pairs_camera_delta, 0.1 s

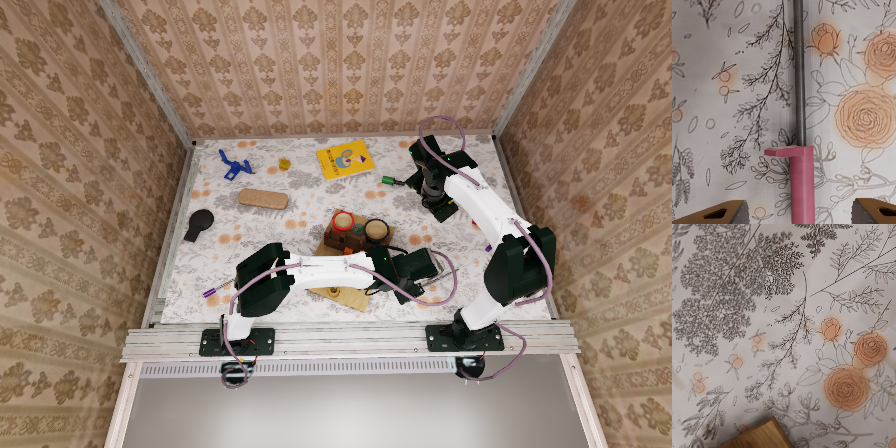R 259 -67 926, 17 18 97, 60 76 -25, 92. L 199 159 892, 44 25 86, 42 79 -44, 34. Camera 958, -3 -49 -87

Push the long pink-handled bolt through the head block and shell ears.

R: position x=-2 y=-2 z=+4 rotation rx=+0.3 ry=-0.2 rz=-0.2 grip=+1 | L: position x=+10 y=-2 z=+5 rotation rx=+0.0 ry=-0.5 rz=-0.8 grip=-1
